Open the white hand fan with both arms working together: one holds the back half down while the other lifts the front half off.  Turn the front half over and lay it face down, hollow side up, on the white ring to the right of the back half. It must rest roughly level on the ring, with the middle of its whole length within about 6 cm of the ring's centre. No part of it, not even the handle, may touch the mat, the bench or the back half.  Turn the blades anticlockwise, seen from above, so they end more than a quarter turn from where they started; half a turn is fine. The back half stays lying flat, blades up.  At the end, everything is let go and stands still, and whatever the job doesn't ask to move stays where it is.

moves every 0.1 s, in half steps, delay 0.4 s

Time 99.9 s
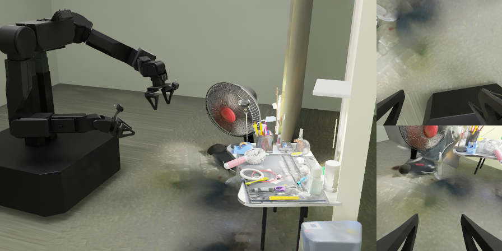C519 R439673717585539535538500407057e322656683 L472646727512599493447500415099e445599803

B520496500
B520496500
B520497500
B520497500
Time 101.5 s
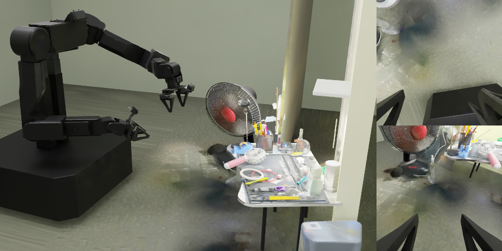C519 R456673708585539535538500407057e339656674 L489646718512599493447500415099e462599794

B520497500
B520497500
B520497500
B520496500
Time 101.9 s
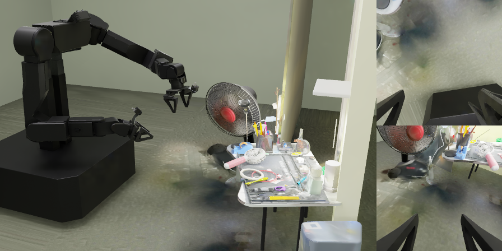C519 R460673706585539535538500407057e344656672 L494646716512599493447500415099e467599792

B520496500
B520496500
B520496500
B520497500
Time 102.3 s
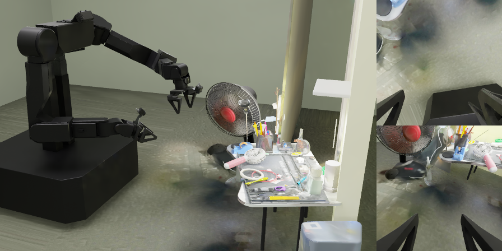C519 R465673704585539535538500407057e349656669 L499646714512599493447500415099e472599789

B520497500
B520497500
B520496500
B520496500
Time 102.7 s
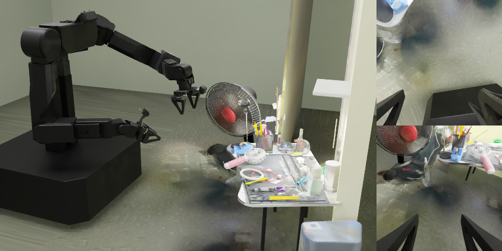C519 R469673701585539535538500407057e352656667 L502646711512599493447500415099e475599787

B520496500
B520496500
B520497500
B519497500
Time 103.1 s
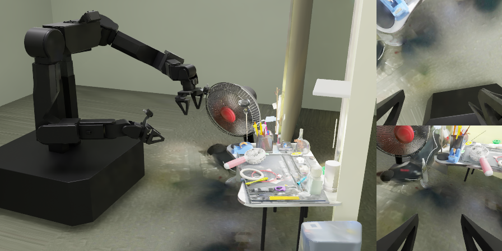C519 R474673699585539535538500407057e357656665 L507646709512599493447500415099e480599785

B519497500
B520496500
B520496500
B520496500
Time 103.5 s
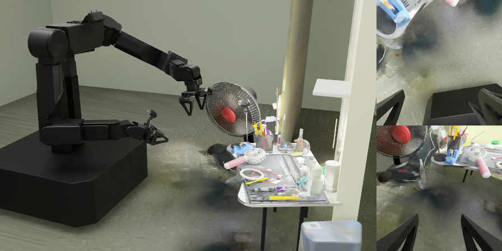C519 R478673697585539535538500407057e361656663 L511646707512599493447500415099e484599783

B520496500
B520497500
B520497500
B520497500
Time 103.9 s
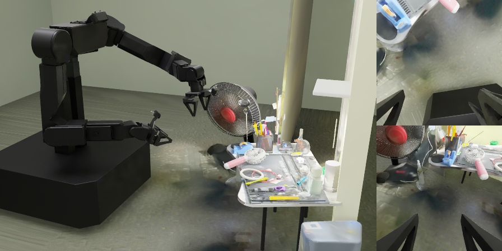C519 R482673695585539535538500407057e365656661 L515646705512599493447500415099e488599781

B520496500
B520496500
B520496500
B520496500
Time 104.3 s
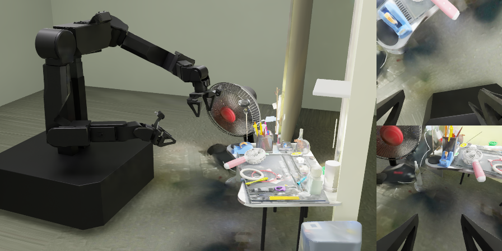C519 R486673693585539535538500407057e370656658 L520646703512599493447500415099e493599778

B520497500
B520497500
B520497500
B520496500
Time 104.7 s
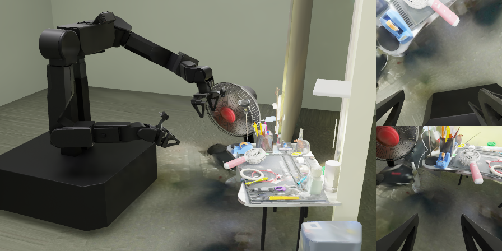C519 R491673690585539535538500407057e374656656 L524646700512599493447500415099e497599776

B520496500
B520496500
B520496500
B520497500
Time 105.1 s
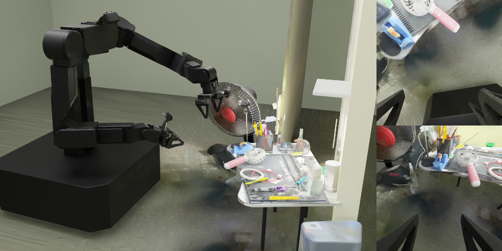C519 R495673688585539535538500407057e379656654 L528646698512599493447500415099e502599774

B520497500
B520497500
B520496500
B520496500
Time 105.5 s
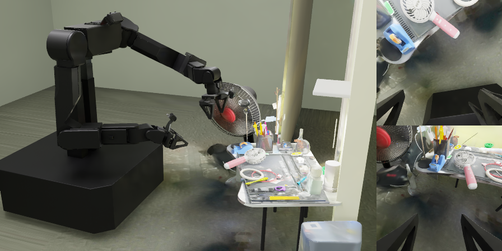C519 R500673686585539535538500407057e383656651 L533646696512599493447500415099e506599772

B520496500
B520496500
B520497500
B520497500
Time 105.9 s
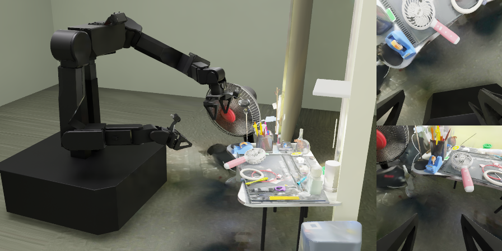C519 R504673684585539535538500407057e387656649 L537646694512599493447500415099e510599769

B520497500
B520497500
B520496500
B520496500
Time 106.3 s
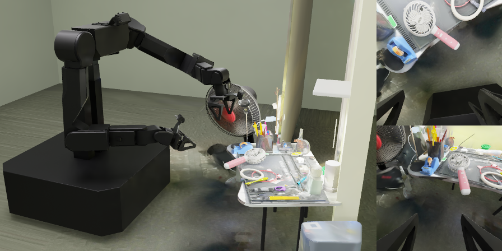C519 R508673681585539535538500407057e392656647 L542646691512599493447500415099e515599767

B520496500
B520496500
B520496500
B520497500
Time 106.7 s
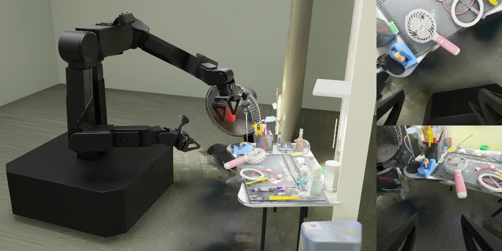C519 R513673679585539535538500407057e396656645 L546646689512599493447500415099e519599765

B520497500
B520497500
B520496500
B520496500
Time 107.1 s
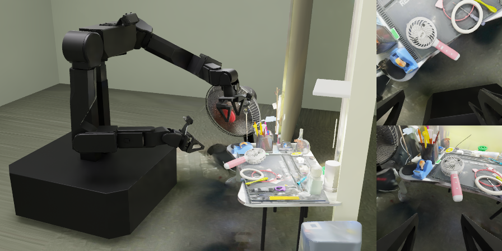C519 R517673677585539535538500407057e400656642 L550646687512599493447500415099e523599763

B520496500
B515497499
B510498500
B505498500
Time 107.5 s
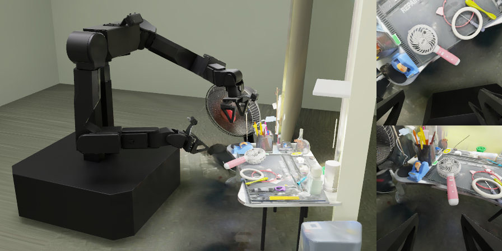C519 R522673674585539535538500407057e405656640 L555646684512599493447500415099e528599760

hold
hold
hold
R522512502501500491500 L517522495508498499500
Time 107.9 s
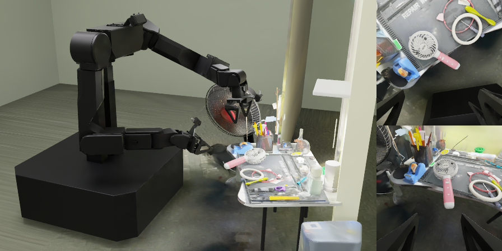C519 R524673673585539535538500407057e408656639 L558646683512599493447500415099e531599759

R543524505502498484500 L535546491518496497500
R533528502 L524540491515496500500
R534528506500498496500 L523538482515496500500e516470447
R542528509503496486500 L537542485518496497500e518462435
R533526508500498494500 L536524492517496493500
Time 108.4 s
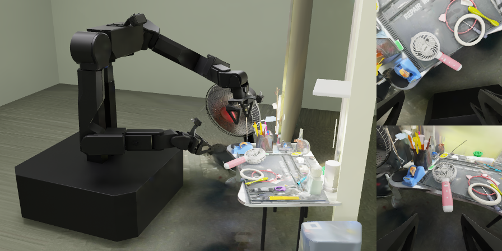C519 R528674673588532535537499407057e410656638 L561651684512599498449505414099e531598756

R529528504499498496500 L524528491513496499500
R529522508501496491500 L525534492514496499500
R533530508500496496500 L525538488516494498500e503480432
R523514504 L515520488510498498500e506472450
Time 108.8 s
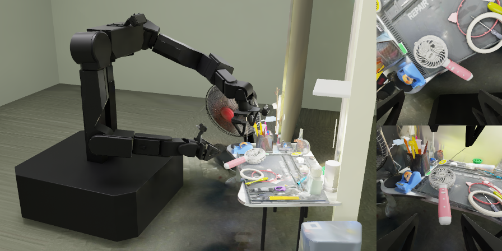C519 R536679673590526536538497408057e418655638 L566659681513599509451515414099e533596746

R515512505499500498500e525492488 L524504495509500494500
R515512505500498494500e525492486 L522508496507498497500
R515514505498496494500 L513514490506496500500
R515514494 L508512486506498500500e498484458
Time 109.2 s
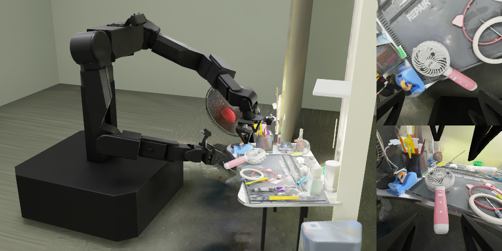C519 R541682673590521538539497408057e424654637 L569666680513597518452522415099e533595737

R510512498499498498500 L507512491e499482464
R512506502 L517502495509500494500
R515506500499500498500 L515502494506498498500
R515504505500498496500 L511504489504500499500
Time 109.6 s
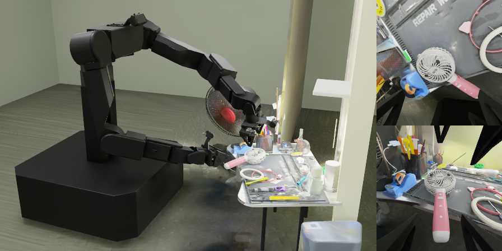C519 R543684674591517538539495408057e428654636 L571669679511597521454524415099e533593731

R509504507e518492491 L505502491
R505502502 L502500493
L500500494e499488487
R500500494 L497498493e499488487
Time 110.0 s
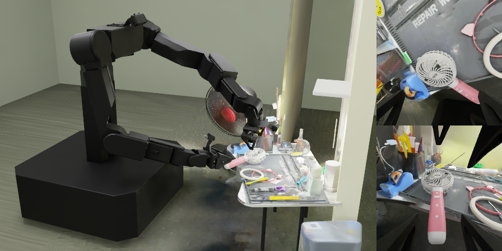C519 R546685674591514538539495408057e431653636 L574671679513596525454529416099e532592726

R500500494 L502492493
R498500494 L502490488
R500500494 L497494488
R500500494 L498496494
